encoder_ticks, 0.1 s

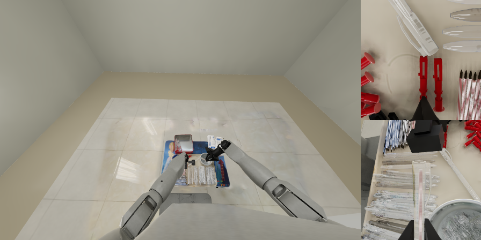R joints -13 -33 40 67 3 -5 76, 408 -169 139, -33 64 -69, 93 7 -37, 9. L joints 5 7 -37 -62 -66 27 59, 398 31 18, 0 0 -100, -100 4 0, 0. Torso joints -275. Base. Camera 158 59 1029, 60 0 -80, 0 -100 0
1897,1668,2507,2813,2082,1996,2914,9,2109,2125,1623,1339,1302,2353,2719,0,-275,0,0,2048

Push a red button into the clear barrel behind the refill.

1898,1670,2508,2816,2083,1988,2911,0,2109,2126,1623,1322,1302,2353,2729,0,-275,0,0,2048
